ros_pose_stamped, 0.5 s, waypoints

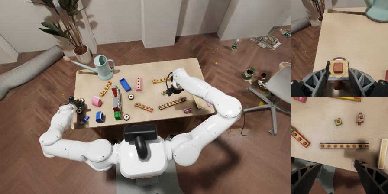R 422 -244 251, 13 4 -99, 30 -95 0, 60. L 508 521 68, 71 1 -70, 1 -100 0, 31. Camera -138 -21 1304, 46 -1 -89, -6 -100 -2
right_pose: {position: {x: 0.4225, y: -0.2442, z: 0.2508}, orientation: {x: -0.986, y: -0.151, z: -0.069, w: 0.009}}
right_gripper: {position: 0.0602}
left_pose: {position: {x: 0.5084, y: 0.5206, z: 0.0677}, orientation: {x: -0.923, y: -0.003, z: -0.385, w: 0.002}}
left_gripper: {position: 0.0314}

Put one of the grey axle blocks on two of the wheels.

right_pose: {position: {x: 0.4223, y: -0.2441, z: 0.2506}, orientation: {x: -0.986, y: -0.151, z: -0.069, w: 0.010}}
right_gripper: {position: 0.0605}
left_pose: {position: {x: 0.5235, y: 0.5205, z: 0.0638}, orientation: {x: -0.923, y: -0.005, z: -0.386, w: 0.002}}
left_gripper: {position: 0.0000}
